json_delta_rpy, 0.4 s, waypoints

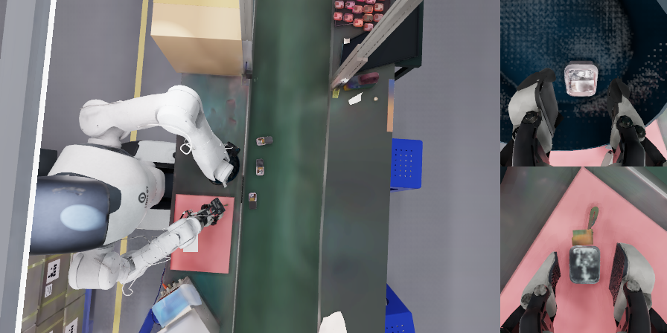R 331 -69 48, 45 33 -83, 59 -81 0, 51. L 354 118 48, 1 0 -100, 88 -48 1, 46. Camera 480 83 1281, 0 5 -100, 100 7 0

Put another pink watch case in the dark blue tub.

{"right": {"position": {"x": 6.3, "y": 1.1, "z": 27.2}, "rotation": {"roll": 2.9, "pitch": -4.0, "yaw": 0.3}, "grip": 0.47}, "left": {"position": {"x": 12.0, "y": -7.1, "z": 47.4}, "rotation": {"roll": -0.3, "pitch": 0.0, "yaw": 5.7}}}
